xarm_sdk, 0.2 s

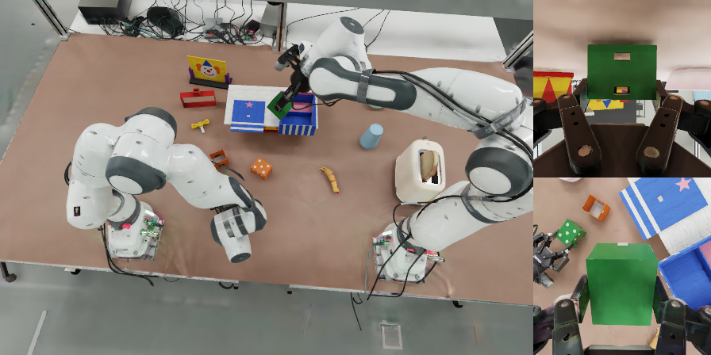R 350 -21 361, -2 43 -90, 87 -44 -23, 54. L 150 192 45, 85 33 -41, -36 93 0, 60. Camera -292 -4 1190, 40 2 -92, 8 -100 2
right.set_servo_cartesian([350.5, -20.6, 360.6, -165.6, -21.3, 57.8])
right.set_gripper_position(542)
left.set_servo_cartesian([150.2, 191.8, 45.5, -179.9, 65.7, -158.6])
left.set_gripper_position(601)

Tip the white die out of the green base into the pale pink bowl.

right.set_servo_cartesian([350.5, -20.5, 360.5, -165.6, -21.3, 57.8])
right.set_gripper_position(140)
left.set_servo_cartesian([149.5, 192.9, 43.9, -180.5, 65.2, -159.2])
left.set_gripper_position(202)
